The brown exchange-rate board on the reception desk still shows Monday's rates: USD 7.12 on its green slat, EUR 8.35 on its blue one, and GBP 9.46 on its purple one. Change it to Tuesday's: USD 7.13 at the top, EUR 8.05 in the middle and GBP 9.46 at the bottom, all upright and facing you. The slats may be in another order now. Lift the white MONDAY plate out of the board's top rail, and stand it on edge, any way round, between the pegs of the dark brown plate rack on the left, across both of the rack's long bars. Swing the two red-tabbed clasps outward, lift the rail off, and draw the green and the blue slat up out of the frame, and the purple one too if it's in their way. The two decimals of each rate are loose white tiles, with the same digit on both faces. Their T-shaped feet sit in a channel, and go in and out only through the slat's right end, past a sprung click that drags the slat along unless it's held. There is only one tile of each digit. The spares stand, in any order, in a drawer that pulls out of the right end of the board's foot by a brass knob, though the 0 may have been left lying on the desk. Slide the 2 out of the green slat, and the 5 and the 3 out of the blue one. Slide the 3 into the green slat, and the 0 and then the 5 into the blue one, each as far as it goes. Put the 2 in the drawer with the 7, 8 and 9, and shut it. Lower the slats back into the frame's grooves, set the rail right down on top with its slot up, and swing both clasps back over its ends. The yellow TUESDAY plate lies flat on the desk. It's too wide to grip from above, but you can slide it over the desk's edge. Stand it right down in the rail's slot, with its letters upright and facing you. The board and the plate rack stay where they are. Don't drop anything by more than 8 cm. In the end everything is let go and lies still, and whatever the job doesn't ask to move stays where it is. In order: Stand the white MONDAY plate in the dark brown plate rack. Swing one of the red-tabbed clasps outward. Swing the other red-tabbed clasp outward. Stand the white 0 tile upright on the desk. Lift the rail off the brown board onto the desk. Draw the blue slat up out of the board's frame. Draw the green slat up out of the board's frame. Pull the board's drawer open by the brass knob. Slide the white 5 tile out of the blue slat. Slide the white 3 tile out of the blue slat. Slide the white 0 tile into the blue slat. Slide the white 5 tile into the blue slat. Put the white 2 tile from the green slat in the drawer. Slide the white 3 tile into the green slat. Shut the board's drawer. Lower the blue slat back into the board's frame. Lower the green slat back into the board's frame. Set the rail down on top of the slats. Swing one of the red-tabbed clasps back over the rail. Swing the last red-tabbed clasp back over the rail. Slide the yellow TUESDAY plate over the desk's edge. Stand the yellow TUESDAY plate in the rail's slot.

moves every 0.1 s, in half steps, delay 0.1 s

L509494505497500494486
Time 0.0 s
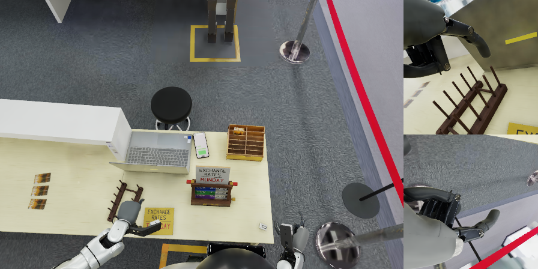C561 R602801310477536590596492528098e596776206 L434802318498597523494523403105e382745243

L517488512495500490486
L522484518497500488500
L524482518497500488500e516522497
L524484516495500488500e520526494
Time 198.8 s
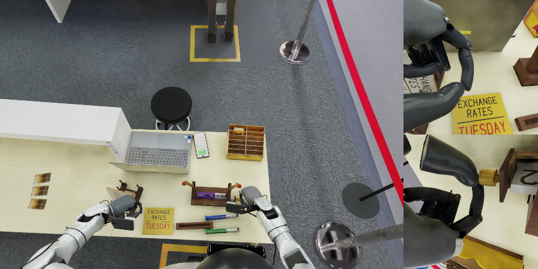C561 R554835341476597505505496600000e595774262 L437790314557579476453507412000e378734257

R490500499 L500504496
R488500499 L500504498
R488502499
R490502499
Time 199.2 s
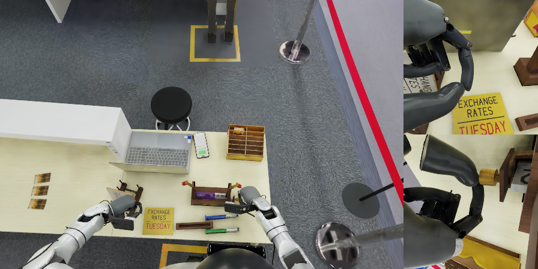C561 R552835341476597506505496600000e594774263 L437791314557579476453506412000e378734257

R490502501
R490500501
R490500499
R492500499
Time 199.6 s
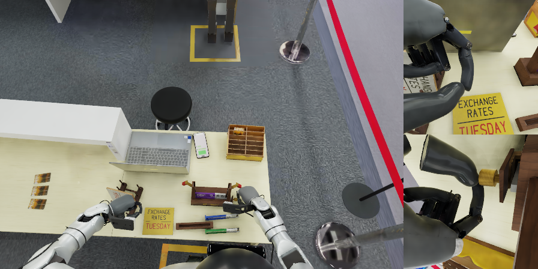C561 R550835341476597505505496600000e592774263 L437791314557579476453507412000e378734257

R494500499
R496500500
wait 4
R496500500
R494500499
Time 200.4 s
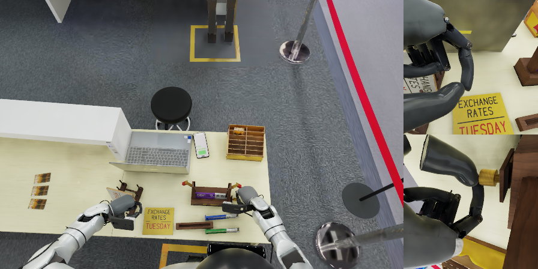C561 R549835341476597505505496600000e592774263 L437791314557579476453507412000e378734257

R494500499
R494502501
R492502499
R492500499
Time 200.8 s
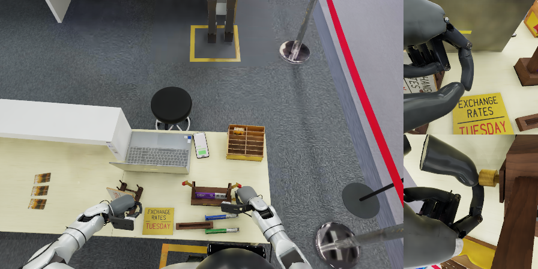C561 R548835341476597506505496600000e591774263 L437791314557579476453507412000e378734257

R494500501
R500500500
hold
hold
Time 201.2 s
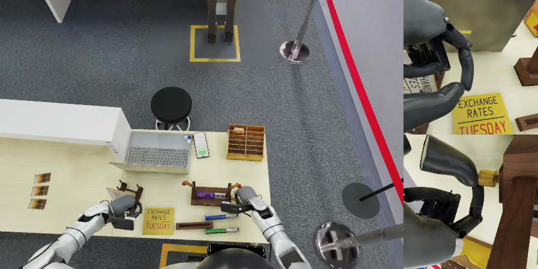C561 R548835341477597505505496600000e591774263 L437791314557579476453507412000e378734257

hold
R514480499
R530462497
R524454478500502498514
R510452453500500498507
R488474437500498500510
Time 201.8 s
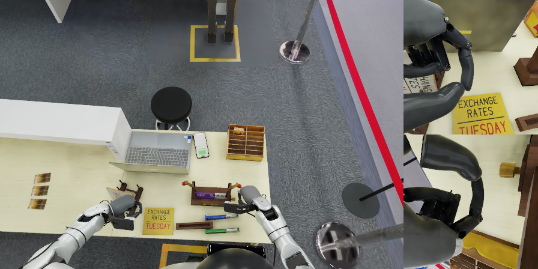C561 R551827338477597505505496600004e596775258 L437791314557579476453507412000e378734257

R480500434500498500509
R474510434498496500505
R459512451498494498510
R447512465498492498510
